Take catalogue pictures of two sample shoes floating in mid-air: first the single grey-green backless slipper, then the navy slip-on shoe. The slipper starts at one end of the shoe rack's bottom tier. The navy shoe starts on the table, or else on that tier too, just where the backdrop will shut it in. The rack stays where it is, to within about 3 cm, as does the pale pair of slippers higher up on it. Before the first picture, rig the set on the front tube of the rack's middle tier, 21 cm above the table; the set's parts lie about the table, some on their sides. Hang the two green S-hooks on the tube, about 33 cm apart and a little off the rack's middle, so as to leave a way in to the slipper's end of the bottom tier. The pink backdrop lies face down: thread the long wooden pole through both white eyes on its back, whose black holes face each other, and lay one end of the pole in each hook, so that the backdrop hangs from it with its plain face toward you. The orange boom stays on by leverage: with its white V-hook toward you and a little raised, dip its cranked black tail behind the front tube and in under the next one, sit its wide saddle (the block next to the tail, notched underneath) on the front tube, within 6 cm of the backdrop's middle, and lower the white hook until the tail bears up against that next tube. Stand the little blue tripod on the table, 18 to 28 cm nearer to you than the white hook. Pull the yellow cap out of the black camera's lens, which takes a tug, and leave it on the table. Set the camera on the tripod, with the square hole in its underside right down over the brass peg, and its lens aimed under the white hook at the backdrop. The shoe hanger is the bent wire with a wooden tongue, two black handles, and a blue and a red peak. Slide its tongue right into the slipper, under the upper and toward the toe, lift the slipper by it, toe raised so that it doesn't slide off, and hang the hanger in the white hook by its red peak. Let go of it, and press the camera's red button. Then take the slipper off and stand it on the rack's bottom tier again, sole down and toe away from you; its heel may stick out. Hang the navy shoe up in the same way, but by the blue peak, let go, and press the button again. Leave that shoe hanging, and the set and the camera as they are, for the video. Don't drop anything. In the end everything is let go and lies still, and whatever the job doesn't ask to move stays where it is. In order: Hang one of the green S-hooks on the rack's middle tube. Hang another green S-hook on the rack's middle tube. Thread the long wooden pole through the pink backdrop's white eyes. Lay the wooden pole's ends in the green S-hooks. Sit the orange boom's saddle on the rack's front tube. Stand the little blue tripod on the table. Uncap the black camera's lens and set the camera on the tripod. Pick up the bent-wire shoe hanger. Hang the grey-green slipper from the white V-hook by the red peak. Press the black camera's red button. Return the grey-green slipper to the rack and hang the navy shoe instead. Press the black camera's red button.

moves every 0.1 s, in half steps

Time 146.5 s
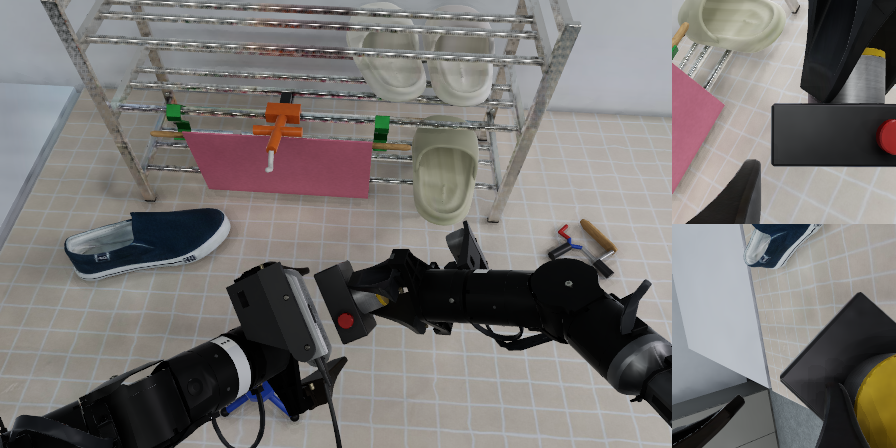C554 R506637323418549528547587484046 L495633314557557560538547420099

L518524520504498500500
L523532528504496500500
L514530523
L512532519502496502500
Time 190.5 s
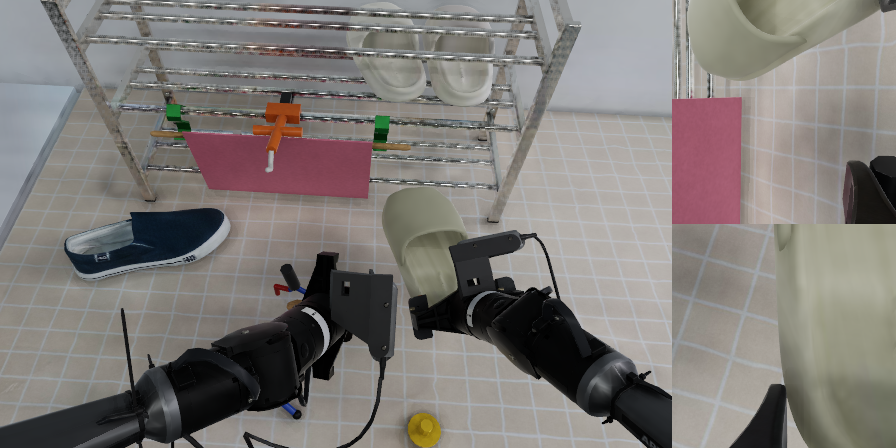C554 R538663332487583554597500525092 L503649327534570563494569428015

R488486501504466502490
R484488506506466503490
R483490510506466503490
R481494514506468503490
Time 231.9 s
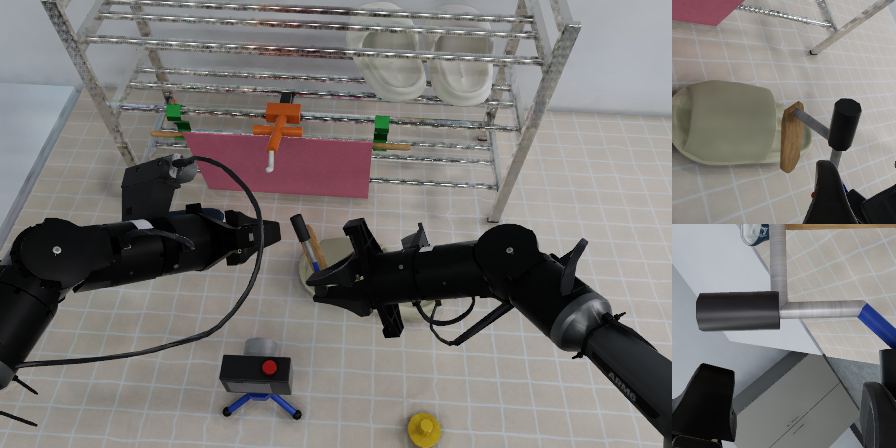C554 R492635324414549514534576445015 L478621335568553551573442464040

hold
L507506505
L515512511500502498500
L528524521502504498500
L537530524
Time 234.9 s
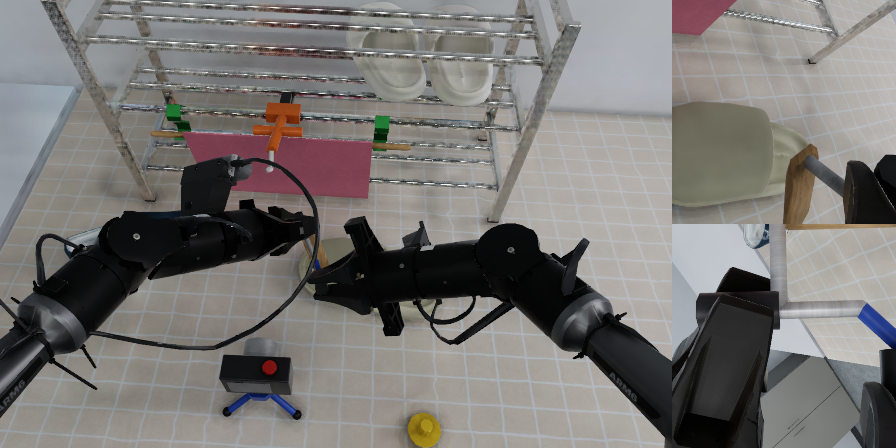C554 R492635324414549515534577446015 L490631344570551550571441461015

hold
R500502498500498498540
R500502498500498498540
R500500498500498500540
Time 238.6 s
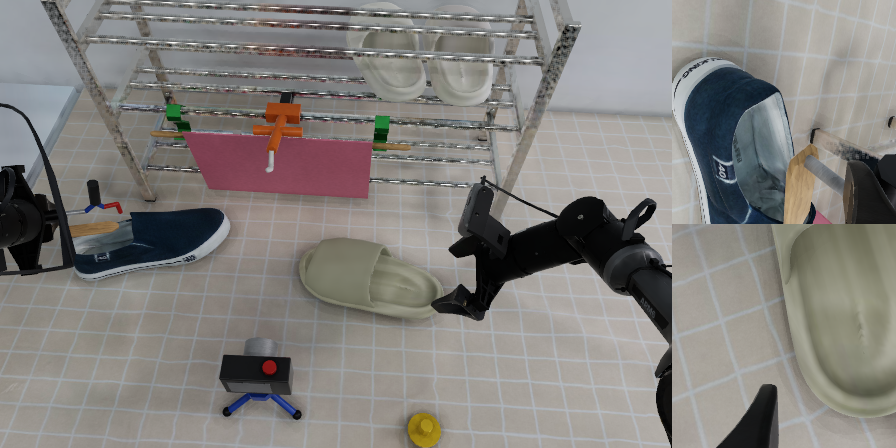C554 R540669345442580517535506593099 L393653364493574567492433573015

R527518505515478488500 L491500509
R516510502507488493500 L493500509
R512506503504494496500 L493500509
R508504501 L495500507
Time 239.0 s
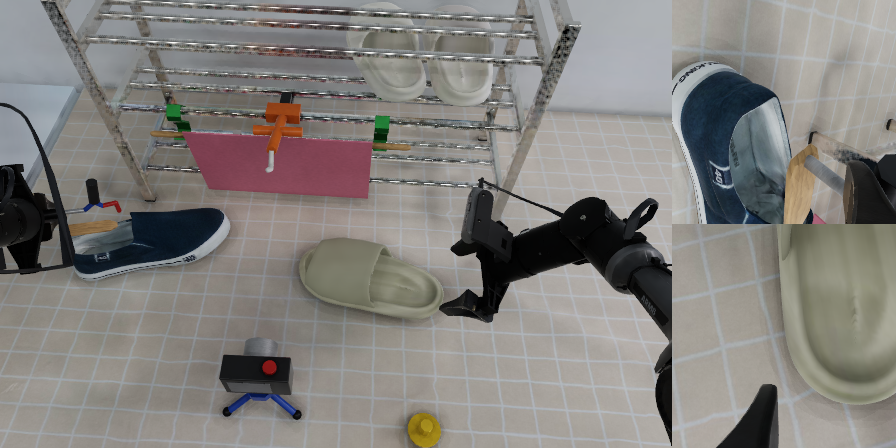C554 R542670345443581517529500596099 L392653364492574567491432573015

R508502499 L496498504
R508502499
R508502499
R506502499
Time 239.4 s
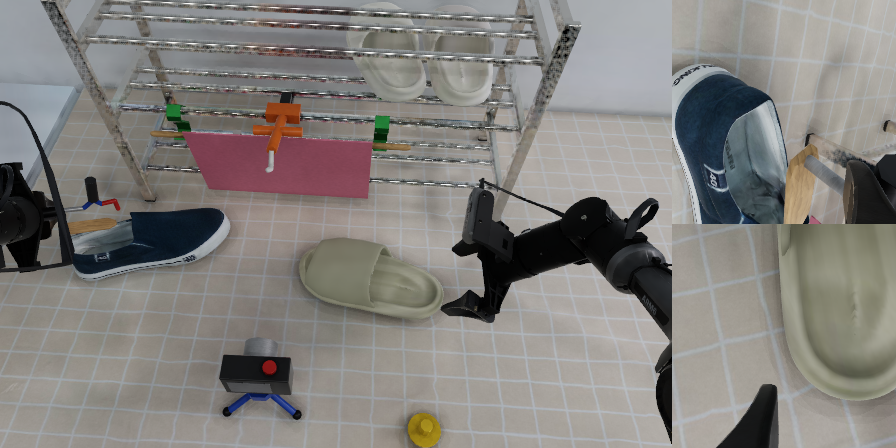C554 R543670345444581516528500596099 L392653365492573567492432573015

hold
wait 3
R492512503500502500500
R484524504
R471544507500506500500
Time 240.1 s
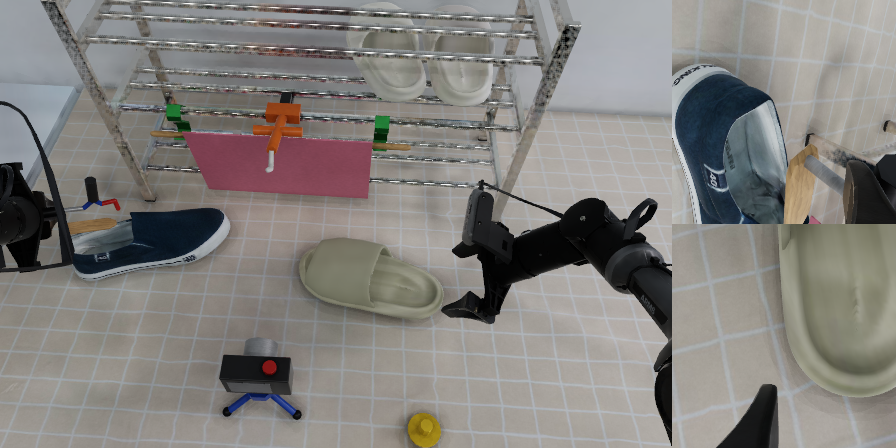C554 R543672345444581516528501596099 L392653365492573567491432573015

R461556508500508500500
R465548508500508500500
R467542507500506500500
R471536507
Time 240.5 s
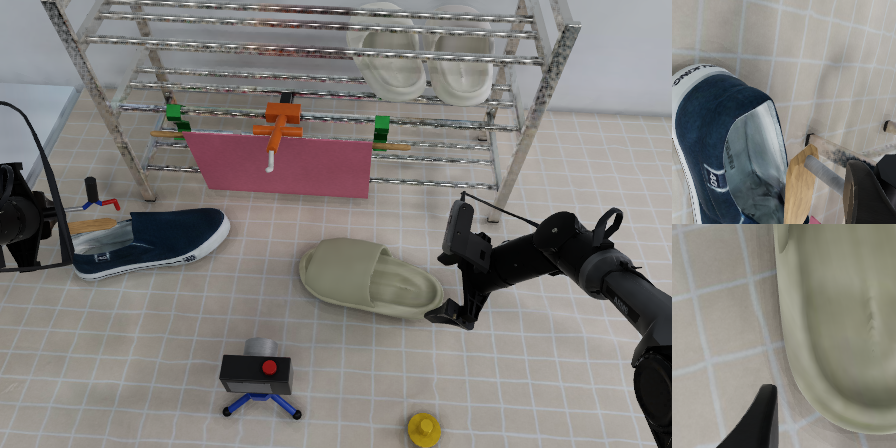C554 R538679346445582517531500595099 L392653365492573567491432573015

R475532507
R476530504502504502500
R480526504
R482522504
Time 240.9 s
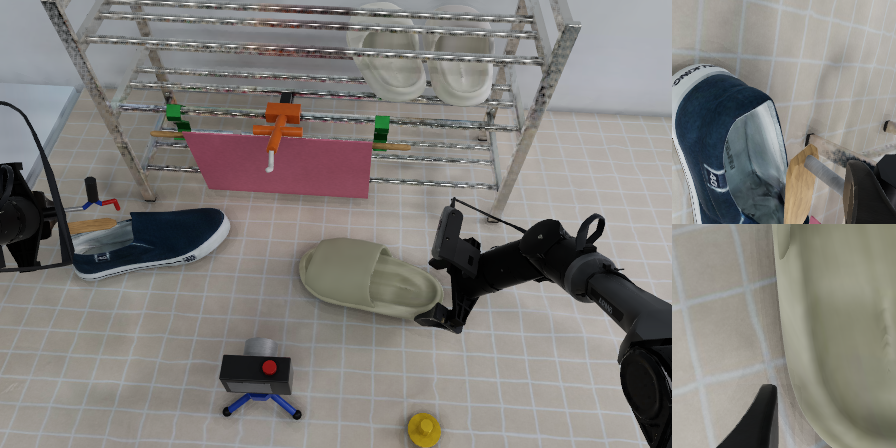C554 R535684347445582518532500595099 L392653365492573567491432573015

R484520504
R484518504
R484518502
R482518504
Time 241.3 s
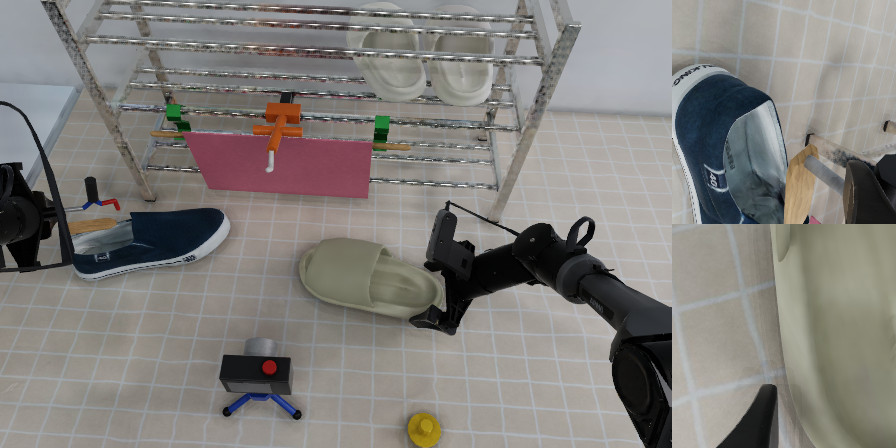C554 R533686348445582518532500595099 L392653365492573567491432573015

R486514503
R490508503
R492504503
R494502503
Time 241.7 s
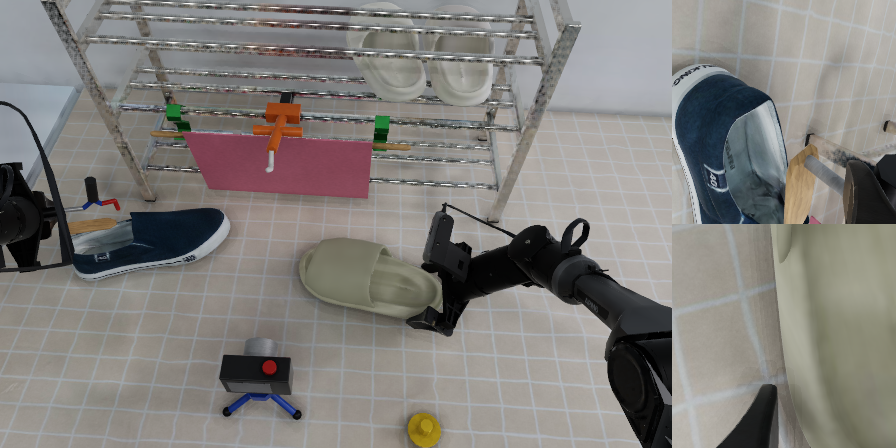C554 R533687348446582518532500595099 L392653365492573567491432573015

R494502503
R494502503
R494502501
R498504498
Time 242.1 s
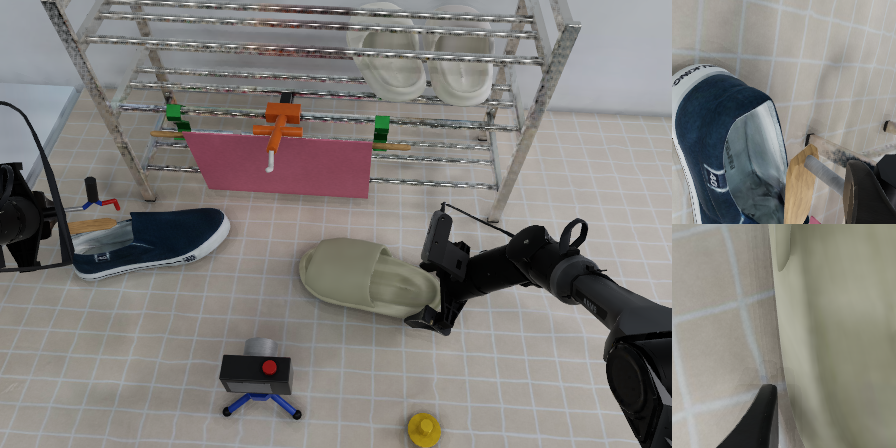C554 R532687348445581519532500595099 L392653365492573567491432573015

R500504498
hold
hold
hold
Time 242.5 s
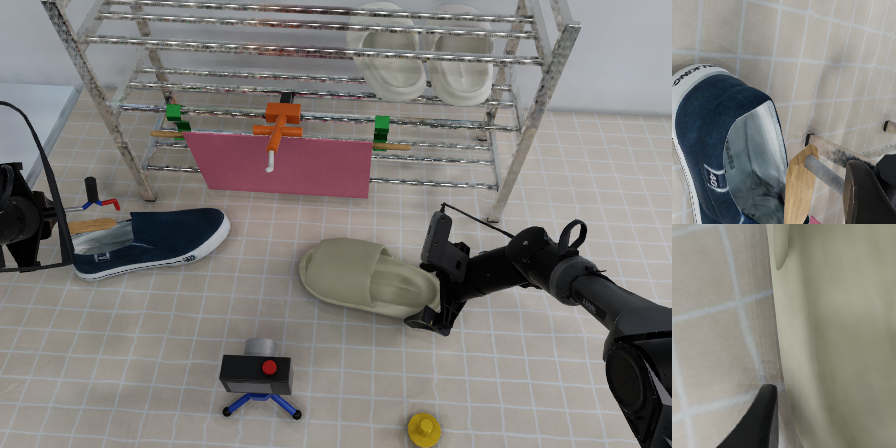C554 R532688348445582520533499594099 L392653365492573567491432573015

R500500498498500500460
R500500500498500500460
R500500500498500500460
R500500498498500500460
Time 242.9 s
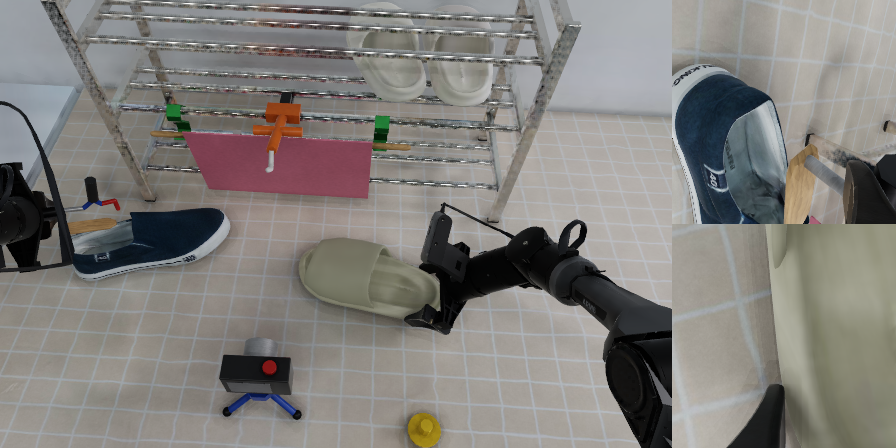C554 R532688348445582520533499594094 L392653365492573567491432573015

R500500500500500500460
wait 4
R500484498
R500470498
R507438487500514500490
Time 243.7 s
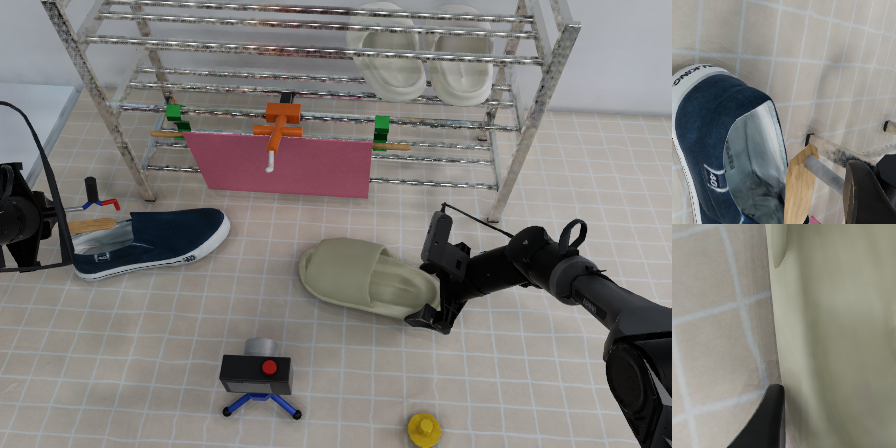C554 R532687348446582519534500594094 L392653365492573567491432573015

R514408476500526502490
R524390461502550502490
R531388453504568502490
R532408459506568501490
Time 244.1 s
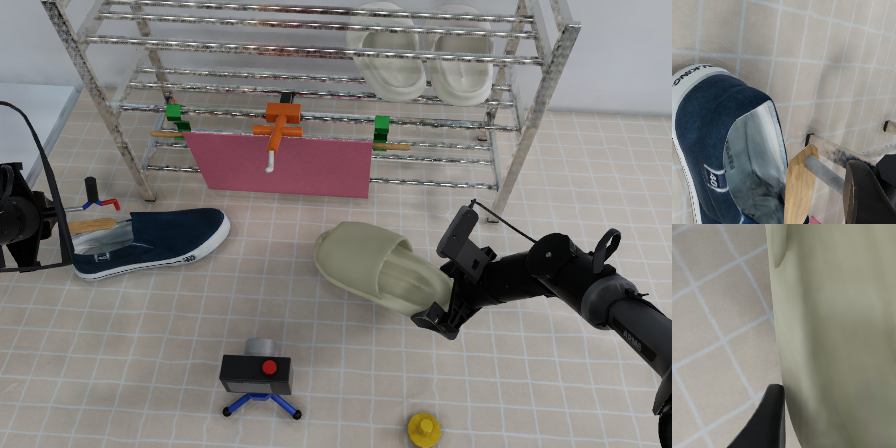C554 R535674341451583527553504585094 L392653365492573567491432573015

R529426471508560501490
R524440483508550501490
R521448490510546499490
R518452498510542499490
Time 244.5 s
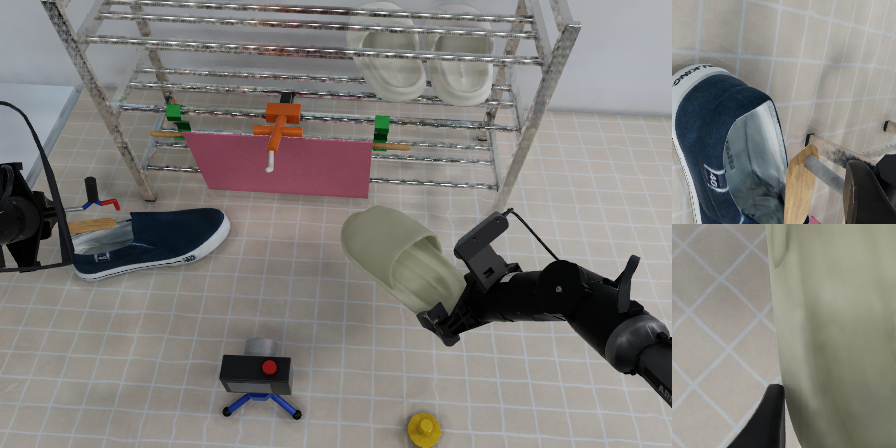C554 R538665334464584541578504562094 L392653365492573567491432573015

R517456504510542501490
R515460511510540501490
R512464515512540501490
R508468521512538501490
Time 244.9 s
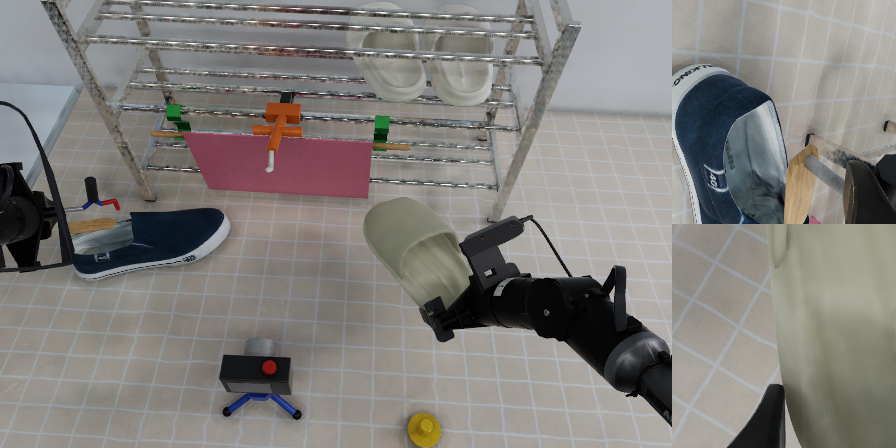C554 R540663333475585546590503543094 L392653365492573567491432573015

R507470525514538503490
R503470530514536503490
R500472534514534503490
R496474539514534503490
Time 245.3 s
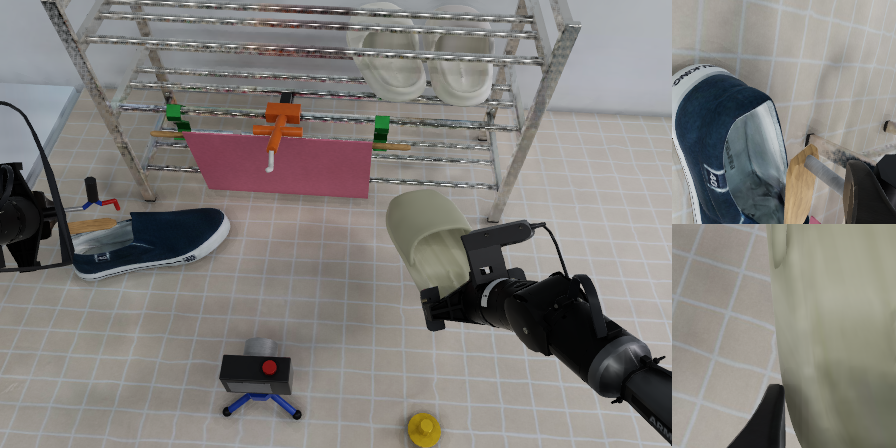C554 R542663336487585552597501522094 L392653365492573567491432573015

R494478541512534503490
R494482539510536503490
R496484539508538503490
R496484535508534503490
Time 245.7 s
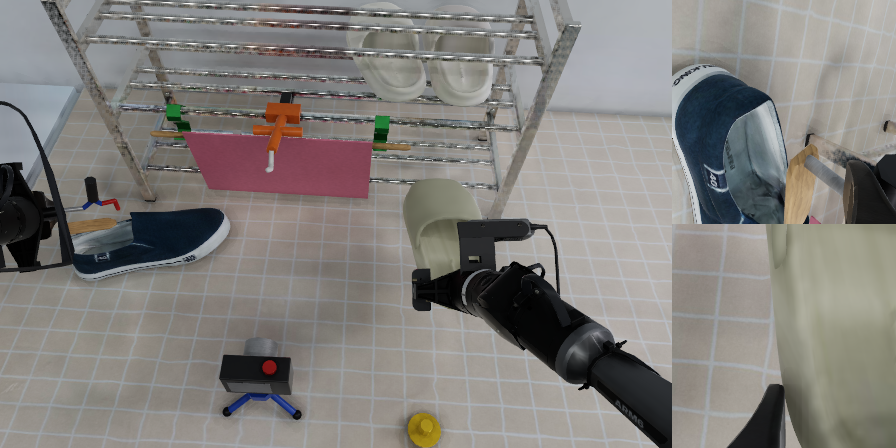C554 R541664340499584554600500500094 L392653365492573567491432573015

R497484532508530501490
R497482526508522501490
R496482522508518501490
R496480517508508501490
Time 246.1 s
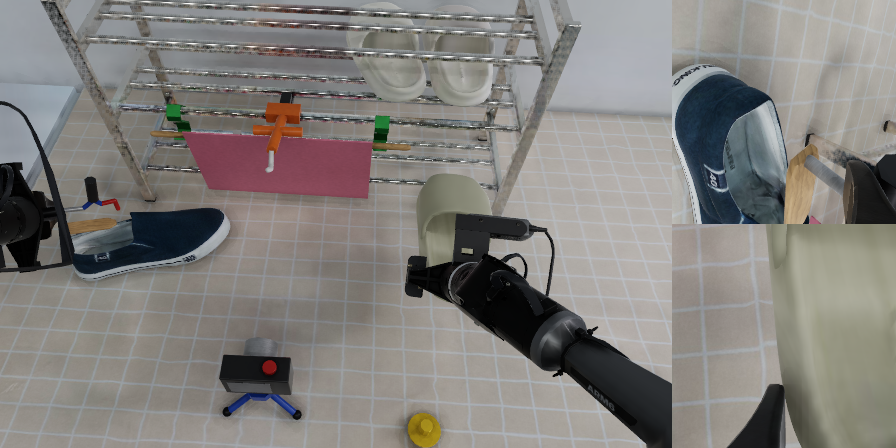C554 R541664343508584554599501485094 L392653365492573567491432573015

R495480515508502499490
R495480513508498499490
R495480511508496499490
R495480511508496499490
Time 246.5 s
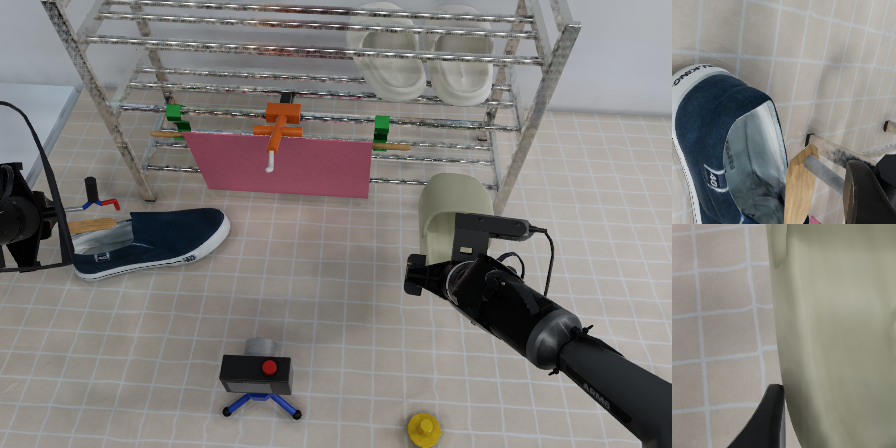C554 R541664343509584554599500484094 L392653365492573567491432573015

R495480511508496499490
R495482511506496501490
R497484506
R496488504
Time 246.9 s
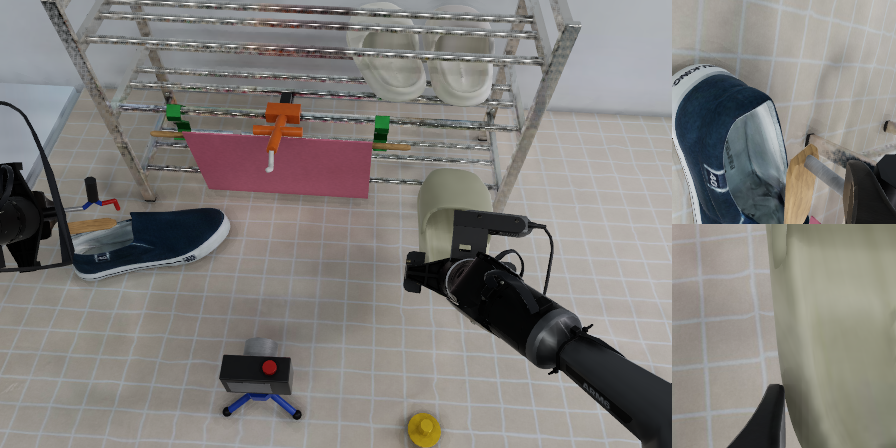C554 R541663344509583556599500485094 L392653365492573567491432573015

R496492502
R496492502
R498494502
R498498500
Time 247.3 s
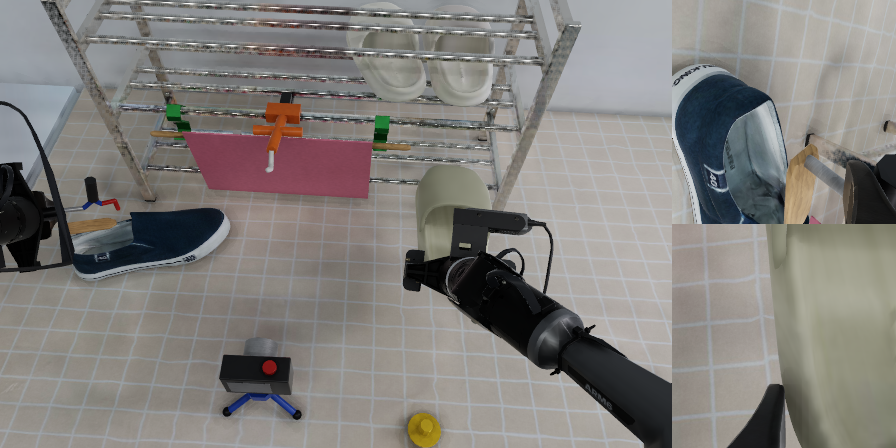C554 R540662344508582557599500486094 L392653365492573567491432573015

hold
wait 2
R501500514
R503500528
R508502556502502498490
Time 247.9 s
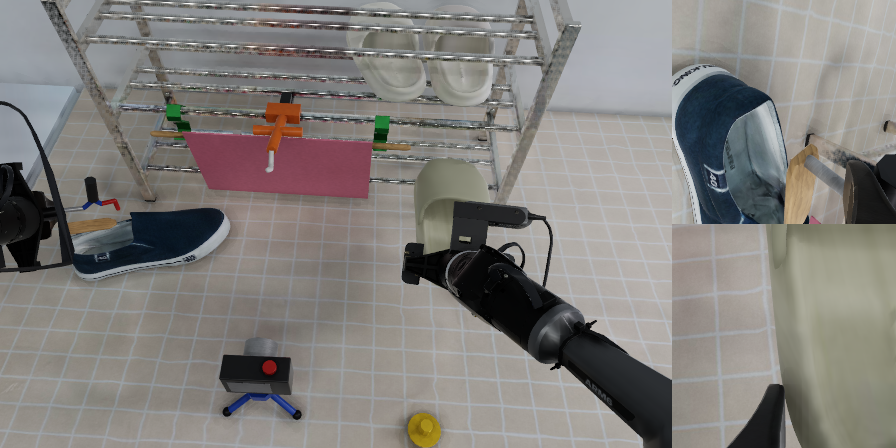C554 R540660347506581558599502486093 L392653365492573567491432573015

R512510573
R513514565
R513514567
R514514573498500496490
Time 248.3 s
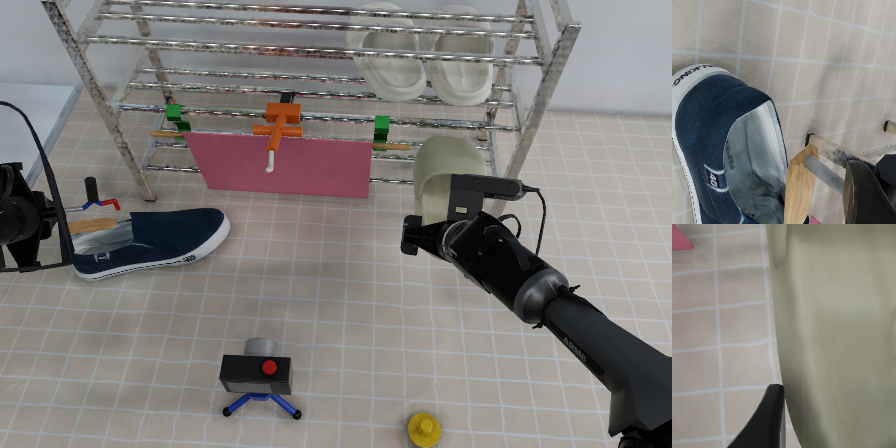C554 R540660360507580560599502486093 L392653365492573567491432573015

R515514565
R517516567
R517516571
R517516563496502496490
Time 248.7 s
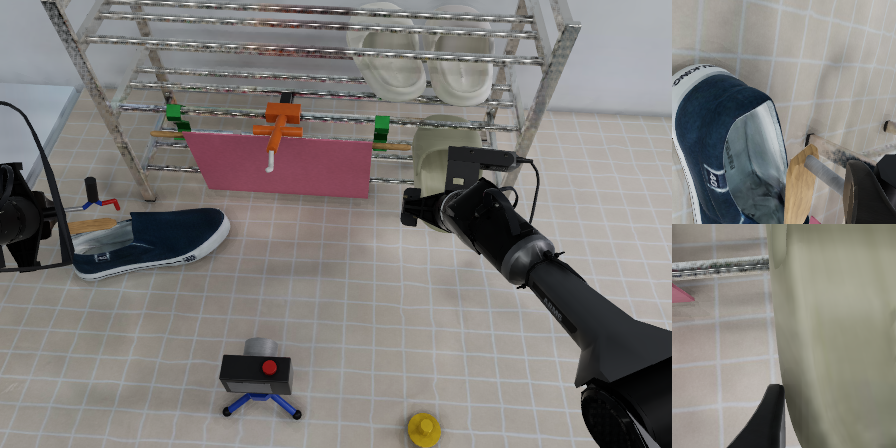C554 R541660371507580560599502487093 L392653365492573567491432573015

R516516559
R513516553
R511514545498502496490
R512522535
